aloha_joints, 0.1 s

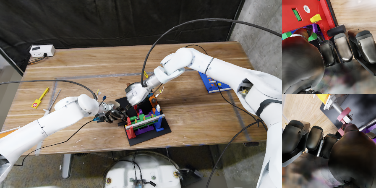R joints 14 -37 -78 -85 -75 59 -14, 479 22 110, 24 6 -97, 19 -98 -1, 10, tips -14 -156 235, -14 -173 236, 3 -143 142, 23 -147 143, 40 -148 124. L joints 20 62 58 -127 -33 54 -17, 416 57 77, -47 -63 -62, 68 19 -71, 13, tips -40 155 228, -40 176 229, -19 151 138, 1 153 133, 18 163 120. Camera 34 36 875, 55 -5 -83, -10 -100 0
[0.356, 1.074, 1.010, -2.212, -0.584, 0.944, -0.305, 0.13, -0.040, 0.155, 0.228, -0.040, 0.176, 0.229, -0.019, 0.151, 0.138, 0.001, 0.153, 0.133, 0.018, 0.163, 0.120, 0.245, -0.642, -1.359, -1.484, -1.309, 1.028, -0.252, 0.10, -0.014, -0.156, 0.235, -0.014, -0.173, 0.236, 0.003, -0.143, 0.142, 0.023, -0.147, 0.143, 0.040, -0.148, 0.124]

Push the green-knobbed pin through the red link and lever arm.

[0.353, 1.057, 1.014, -2.211, -0.582, 0.954, -0.298, 0.00, -0.040, 0.155, 0.229, -0.040, 0.176, 0.229, -0.019, 0.151, 0.138, 0.001, 0.153, 0.133, 0.018, 0.163, 0.120, 0.245, -0.642, -1.358, -1.485, -1.309, 1.027, -0.251, 0.00, -0.014, -0.155, 0.235, -0.014, -0.173, 0.236, 0.003, -0.143, 0.142, 0.023, -0.147, 0.143, 0.040, -0.148, 0.124]
